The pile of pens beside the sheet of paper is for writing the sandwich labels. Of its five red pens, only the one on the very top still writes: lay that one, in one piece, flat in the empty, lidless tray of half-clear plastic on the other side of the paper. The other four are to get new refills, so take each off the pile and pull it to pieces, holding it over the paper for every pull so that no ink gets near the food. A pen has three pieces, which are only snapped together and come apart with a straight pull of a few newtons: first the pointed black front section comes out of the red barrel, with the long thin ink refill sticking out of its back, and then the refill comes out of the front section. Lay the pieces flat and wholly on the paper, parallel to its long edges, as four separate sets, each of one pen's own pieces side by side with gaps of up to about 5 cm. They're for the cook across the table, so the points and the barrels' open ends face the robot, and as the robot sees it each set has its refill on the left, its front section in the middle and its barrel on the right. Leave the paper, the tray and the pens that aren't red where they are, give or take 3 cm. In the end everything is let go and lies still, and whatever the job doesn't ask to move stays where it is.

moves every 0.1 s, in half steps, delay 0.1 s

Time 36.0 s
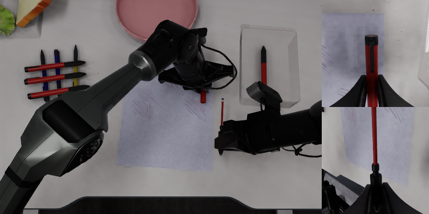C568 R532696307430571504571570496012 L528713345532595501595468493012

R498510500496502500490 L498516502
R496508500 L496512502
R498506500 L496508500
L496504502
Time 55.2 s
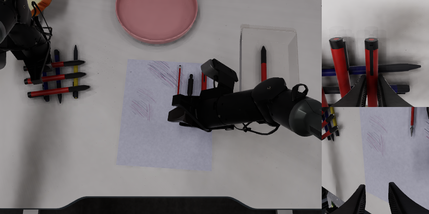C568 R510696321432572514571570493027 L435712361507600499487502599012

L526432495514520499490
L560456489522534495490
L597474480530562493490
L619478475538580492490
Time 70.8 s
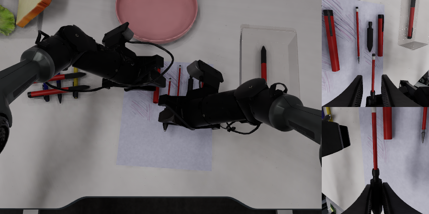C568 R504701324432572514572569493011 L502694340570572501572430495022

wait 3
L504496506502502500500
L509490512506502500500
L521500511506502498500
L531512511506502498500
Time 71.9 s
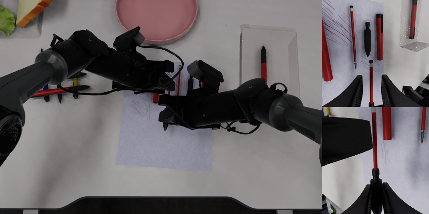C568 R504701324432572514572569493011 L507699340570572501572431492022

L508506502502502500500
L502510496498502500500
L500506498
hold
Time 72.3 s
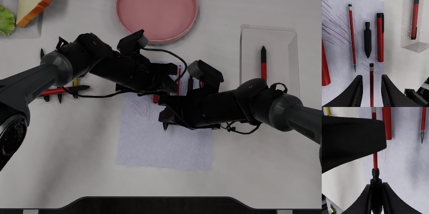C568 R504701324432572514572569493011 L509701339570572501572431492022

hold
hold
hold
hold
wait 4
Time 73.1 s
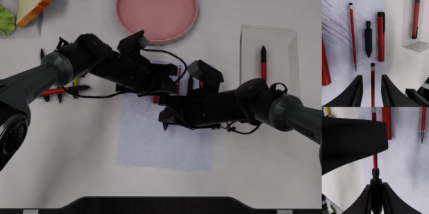C568 R504701324432572514572569493011 L509701339570572501572431492022

hold
L500500500502500500478
L498500500502500500478
L498500500500500500491
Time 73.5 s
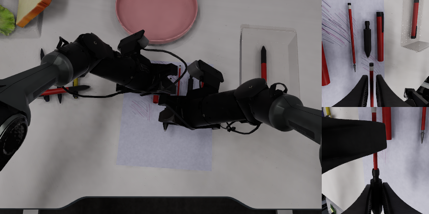C568 R504701324432572515572569493011 L509701339570572500571431491003

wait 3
R493502476496490502490 L493476526508492498498
R488504455492480502490 L486452555516486495498
R485506443490476502490 L483450565518482495498
R483508435488476503490 L481450571520480495498
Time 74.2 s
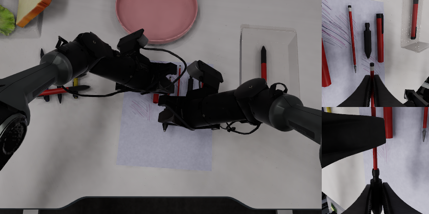C568 R503701322431571512571570494011 L508700341570571502571430492003

R488504453492486502490 L486472549512488499498
R490496466498494502490 L487490533506494502498
R497498468500500500490 L495496526502500502498
R501500474504504500490 L503504518496504502498
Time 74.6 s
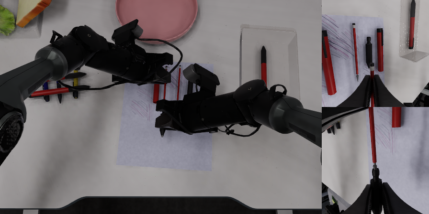C568 R502700319430570509570571495011 L507698346570571507571430491003

R505496484508508498490 L512512503490510502498
R506492490510510498490 L518516495488514505498
R504504492504506498490 L502506502497510512498
R502516492498502496490 L485496513505504522498
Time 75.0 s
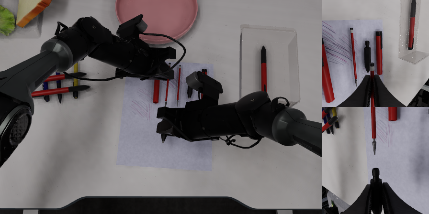C568 R503699317431571515571570494011 L508699348570572501571431492003

R502516492 L453510522506500544498
R500514492 L429528527505498562498
R500510492 L408534536506494578498
R500508492 L394538543506492588498
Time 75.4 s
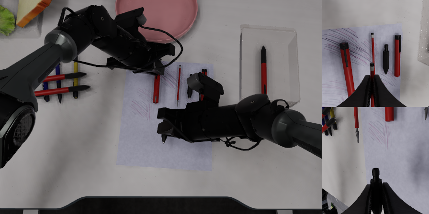C568 R503700317432571516571570493011 L501701352551586502586449490003

R500508492 L406538538506492580498
R500508492 L419536532505492568498
R500508492 L453542520506496542498
R500508492 L481546513507498522498
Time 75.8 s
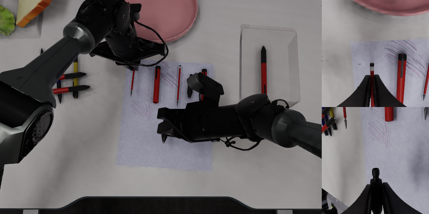C568 R503700317432571516571570493011 L486708357509600504599491492003

R500508492 L502538504504500506498
R500508492 L516530501502502498498
R500508492 L514522499
R500508492 L510518500
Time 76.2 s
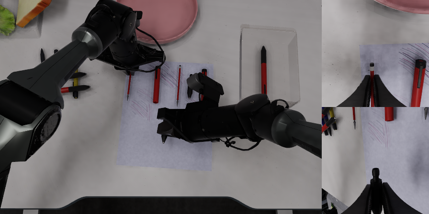C568 R503701317432571515571570493011 L486713357506600504599494492003

R500506494 L508512502
R500504496 L508508504
L508504504
L506504504
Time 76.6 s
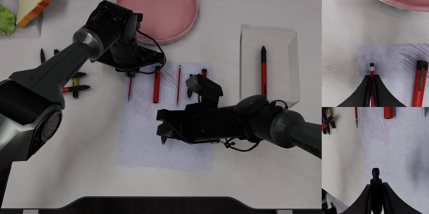C568 R503701316432572515572569493011 L486714357507600504599494492003

L508504504
L508502504
L508502504
L508502504
L508502504
L506502504
L506502502
L504502500
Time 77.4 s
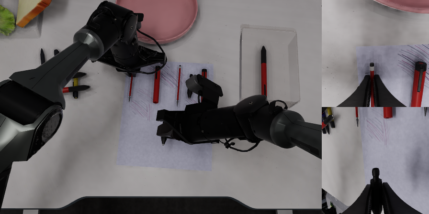C568 R503701316432572514572569493011 L486714357507600505599493492003

hold
hold
hold
hold
hold
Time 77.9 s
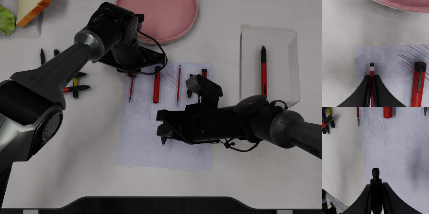C568 R503701316432572514572569492011 L487715357507600505599493491003

L500500502500500500523
L500500502500500500523
L500498500500500500515
hold
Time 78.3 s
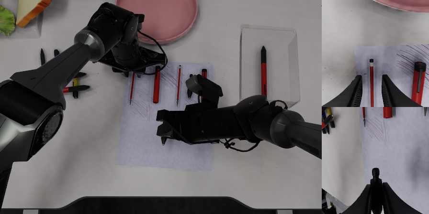C568 R503701316432572514572569492011 L487715357507600505599493491024

hold
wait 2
L482462507502496502500
L467424514504492506500
L452424506502478506500
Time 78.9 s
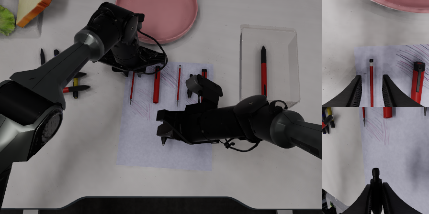C568 R503701316432572514572569492011 L487713357507600505599493491024

L442438499500464506500
R497494516502500496490 L426466501500440504500
R492490534504498490490 L416486502500424504500
R486492555503498480490 L414492502500418504500
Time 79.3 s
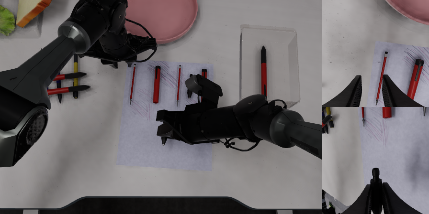C568 R503701316433573514573568493011 L480704357505600507599494513024

R483496567501498474490 L416492504500420502500
R483506571496500464490 L424490505502426500500
R483512573492500458490 L428490505502430500500
R484512581490500452490 L424490495496430504500
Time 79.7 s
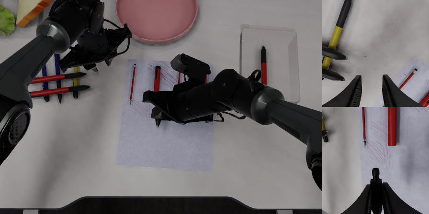C568 R499702329448584513584553494011 L466703357500600507582496557024

R486512589492502448490 L419492484492430506500
R488512591494504448490 L419492480490422500500
R490510589494506448490 L423492478488416497500
R495516570494506456490 L413492480490406496500
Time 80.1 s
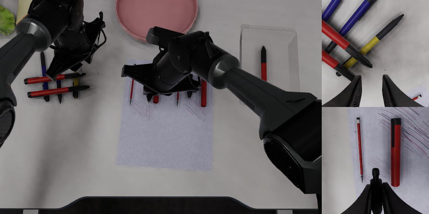C568 R495706345473596509596528492011 L455702355498600504552498586024

R500520554494504464490 L405490482490400498500
R493528522495502482490 L407490482492404498500
R482532503496498498490 L415492484492412498500
R484526495 L441494487496438498500
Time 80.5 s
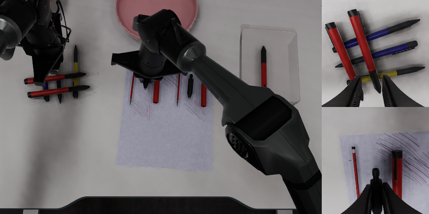C568 R494711351487599506599514491011 L442701354499600501508500600024

R488516499 L461496490496458498500
R492508500 L490508492496482498500
R492504500 L508520496496496498500
R492500500 L508520496
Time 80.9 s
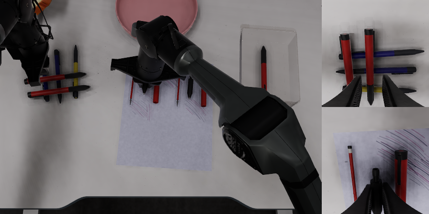C568 R493715350486599505599514491011 L437701354500600499486501599024

R492496502 L504516496
R494494500 L500512496
R494494500 L498508496
R492494502 L498508496
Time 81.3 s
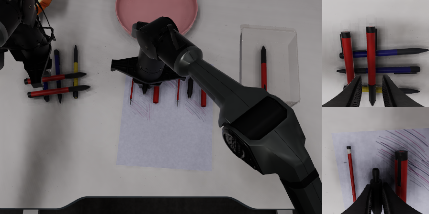C568 R493715350486599505599514491011 L438702353500600498486502599024

R492492502 L498508496
R492492502 L498508496
R492492502 L498508496
R492490502 L498506496
R492490502 L498504498
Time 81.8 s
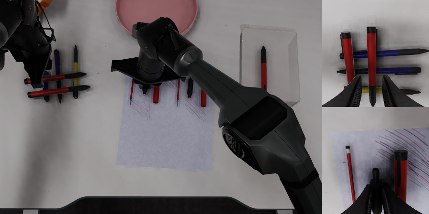C568 R493715350486599505599514491011 L438703353500600498486502599024

R492492502
R492492502
R492490502
R492490502
R492492502
R492490502
R492490502
R492490502
R492492502
R492492502
R494492502
R494492504
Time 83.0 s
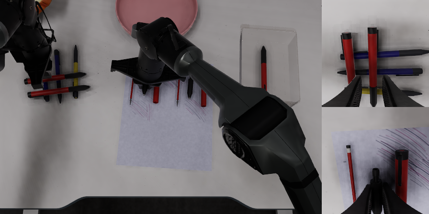C568 R493715350486599505599515491011 L438703353500600497486503599024

R494492504
R494492502
R494492502
R494492502
R494492504
R494492502
R496492502
R496492504
R496492504502500500514
R496492502502500500507
R496492502
R498494500
R500496502
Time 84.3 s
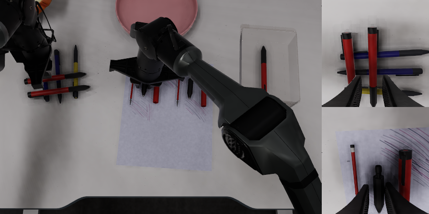C568 R492715350485599505599515492019 L438703353500600497486503599024

R500496502
R500494502
R514460503500504502500 L488514503502496500500
R530426503 L476528505502494500500
R538416490503504514500 L476540503
R541422480503504526500 L482546497
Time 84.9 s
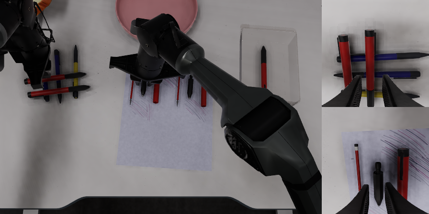C568 R493709350484598507598517492019 L436705354500600499485501599024

R546444458504502542500 L500542494498504500500
R546458446504500554500 L512536493498506500500
R549462436505498562500 L512528493498506500500
R551458434507498564500 L510524492
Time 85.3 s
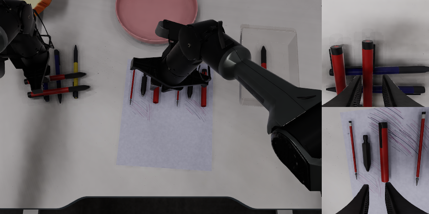C568 R503700339459591505590542491018 L435711354500600499484501599024

R543456436505496560500 L506518490
R535456436503494556500 L504516490
R522466457504494540500 L504512492
R513474475505496526500 L504508494
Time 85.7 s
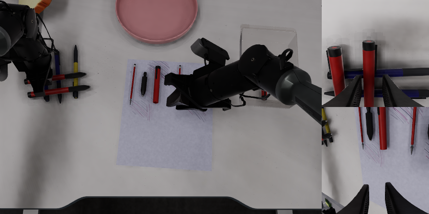C568 R510695328433574505574567492018 L435713353500600499484501599024

R501494488503498512500 L504506494
R496512494500498504500 L504506494
R496512496 L504504494
R500510498 L504504494
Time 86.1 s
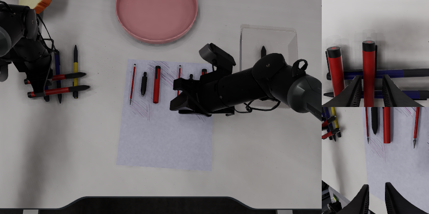C568 R510695327430572506571570494018 L435714353500600498484502599024

R500506498 L504504494
L504504494
L504504494
L504502494
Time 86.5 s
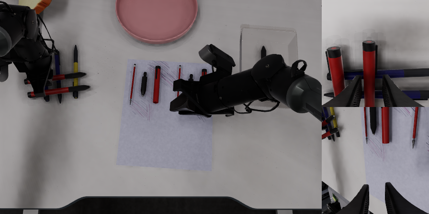C568 R510696327430572506571570494018 L436714353500600498484502599024

L504502494
L502502494
L502502494
L502502494
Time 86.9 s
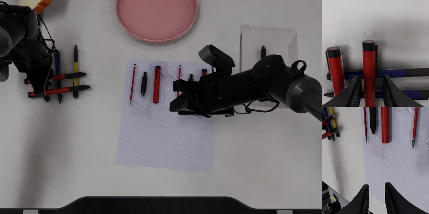C568 R510696327430571505571570494018 L436714353500600498485502599024

L502502496
L502502494
L502502494
L502502496
L502502496
L502502494
L502502496
L502502496
L502502494
L502502496
L502502496
L502502496
L502502496
L502502496
L502502496
R500500500500500500509 L502502496498502500476
R500500500500500500509 L502502496498500500476
R500500500500500500505 L500502496498500500489
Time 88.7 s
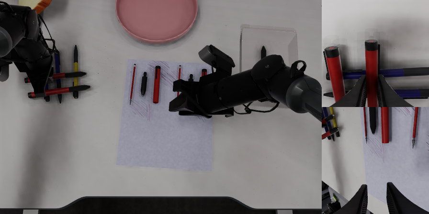C568 R510696327430571505571570494024 L436714353500600499486501599012

L500502498500500500489
L500502498498500500489
hold
L500472498500500500490
L500440500
L494424500502502504490
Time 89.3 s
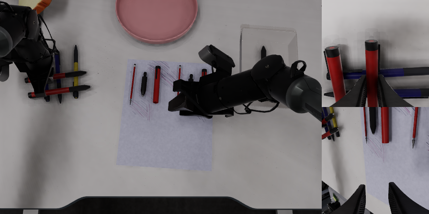C568 R510696327430571505571570494027 L436713353500600498486502599012

L486416505506504508490
L512440505516522507490
L540466504522538505490
L586480500532564499490
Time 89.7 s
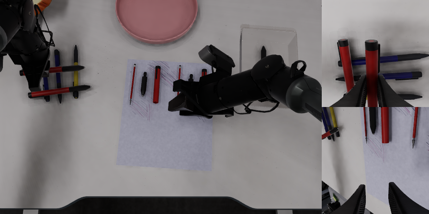C568 R510696327430571505571570494027 L437704352498600501492499600012

L620484499540580492490
L634480498543590486490
L636478498545592482490
L626476498541588478490
